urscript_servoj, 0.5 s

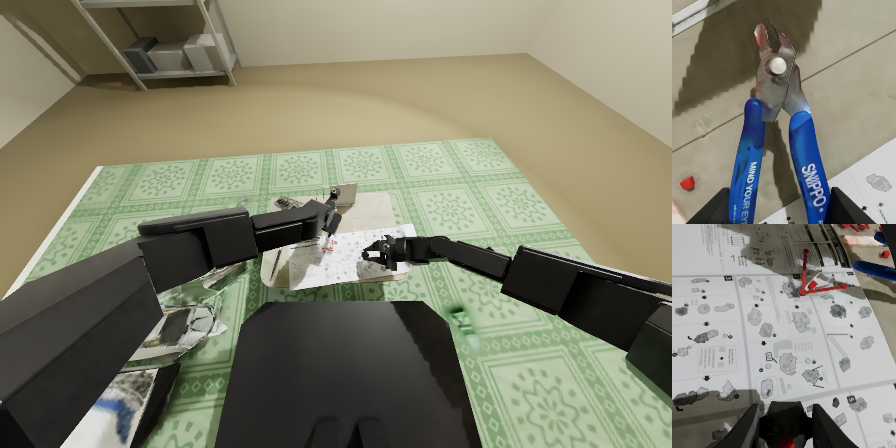R joints -28 37 72 -79 -13 28 -5, 444 -76 53, 16 80 -58, 98 -7 18, 26. L joints 43 -19 -85 77 61 36 -46, 562 52 54, 33 -13 -93, -43 -90 -3, 48. Torso joints 276. Base. Camera 218 26 645, 50 0 -86, -1 -100 0
servoj([-0.4892, 0.6452, 1.2531, -1.3757, -0.2312, 0.4821, -0.0795]) # right
rq_move(189) # right
servoj([0.7537, -0.3251, -1.4827, 1.3370, 1.0573, 0.6279, -0.8102]) # left
rq_move(132) # left
set_torso([0.276])
set_base([0.000, 0.000, 0.0000])

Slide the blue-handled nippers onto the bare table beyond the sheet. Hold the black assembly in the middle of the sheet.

servoj([-0.2744, 0.6696, 1.1411, -1.5118, -0.3004, 0.1560, 0.0004]) # right
rq_move(223) # right
servoj([0.7914, -0.2447, -1.5067, 1.2381, 1.0589, 0.5045, -0.8193]) # left
rq_move(200) # left
set_base([0.000, 0.000, 0.0001])
